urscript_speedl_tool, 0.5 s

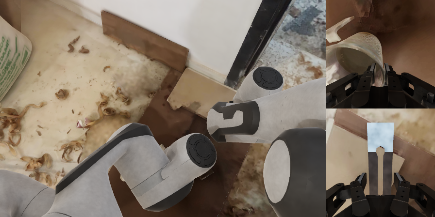R 241 914 294, 0 100 -1, -5 -1 -100, 51. L -30 845 100, -32 95 -5, 41 9 -91, 17. Camera 946, 0 94 35, 100 0 0

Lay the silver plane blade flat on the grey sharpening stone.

speedl(in_tool([-0.001, 0.002, -0.001, 0.01, 0.00, 0.00]), a=5) # right
rq_move(147) # right
speedl(in_tool([0.001, 0.000, 0.001, 0.00, 0.00, -0.01]), a=5) # left
rq_move(150) # left
